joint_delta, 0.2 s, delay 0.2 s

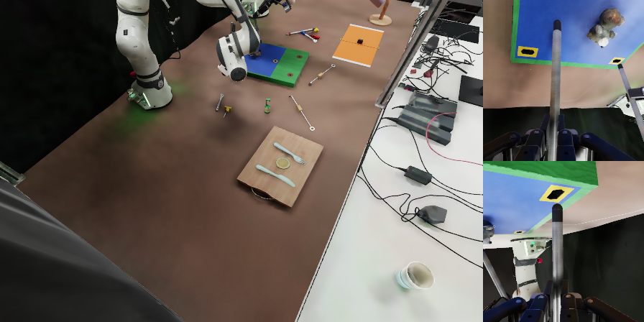R joints 42 21 -10 -142 83 95 21, 183 -111 138, -61 77 -19, -79 -60 10, 12. L joints -8 -1 -35 -140 -56 114 -28, 199 113 197, -59 -48 -65, 46 -86 21, 12. Camera 880 -1118 845, -31 47 -83, 85 52 -2

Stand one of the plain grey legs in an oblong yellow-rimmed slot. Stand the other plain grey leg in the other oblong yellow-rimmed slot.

R499498501499501500499488 L471513467472390551219488
